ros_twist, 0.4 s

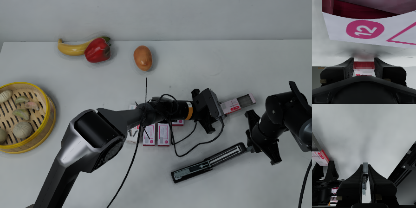R 229 -233 87, -7 3 -100, -94 -34 6, 12. L 365 -161 17, 24 -81 -54, 96 29 -1, 36. Camera 3 2 830, 43 4 -90, 3 -100 -3

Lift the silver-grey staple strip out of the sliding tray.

right_twist: {linear: {x: -0.085, y: 0.105, z: -0.001}, angular: {x: 0.02, y: 0.06, z: 0.03}}
right_gripper: {position: 0.009}
left_twist: {linear: {x: 0.000, y: 0.000, z: 0.000}, angular: {x: 0.00, y: 0.00, z: 0.00}}
left_gripper: {position: 0.035}
